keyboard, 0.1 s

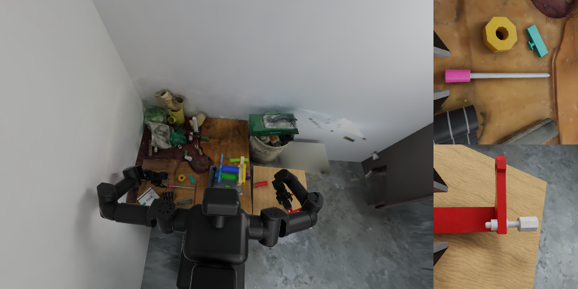R 529 1395 275, 48 83 -28, -87 41 -27, 55. L -337 1356 394, 48 88 -5, -10 0 -99, 37. Camera 1424, 2 88 47, 100 -2 0

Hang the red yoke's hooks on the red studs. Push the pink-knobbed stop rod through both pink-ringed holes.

R> d3 f5 s4 L> d3 f5 s1 j1
